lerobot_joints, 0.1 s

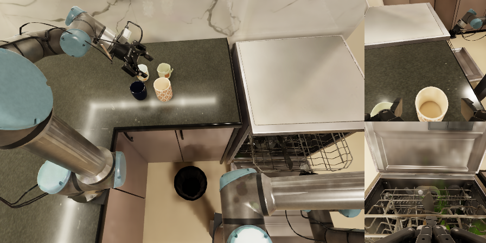R joints 9 -23 121 -188 -54 -91, 416 -618 592, 55 20 -81, -35 94 -1, 1. L joints -74 -93 -116 -76 49 -67, 503 204 1046, 11 -68 -73, -99 -16 0, 88. Camera 33 -155 1662, 40 21 -89, 33 -94 -7
{"right_j1.pos": 9.1, "right_j2.pos": -22.6, "right_j3.pos": 121.2, "right_j4.pos": -188.2, "right_j5.pos": -54.1, "right_j6.pos": -91.0, "right_grip.pos": 1, "left_j1.pos": -73.8, "left_j2.pos": -93.0, "left_j3.pos": -116.3, "left_j4.pos": -75.9, "left_j5.pos": 48.7, "left_j6.pos": -67.2, "left_grip.pos": 100}

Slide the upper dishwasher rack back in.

{"right_j1.pos": 12.3, "right_j2.pos": -22.2, "right_j3.pos": 119.9, "right_j4.pos": -189.5, "right_j5.pos": -53.8, "right_j6.pos": -87.2, "right_grip.pos": 0, "left_j1.pos": -73.4, "left_j2.pos": -93.1, "left_j3.pos": -116.6, "left_j4.pos": -76.4, "left_j5.pos": 48.0, "left_j6.pos": -66.5, "left_grip.pos": 100}
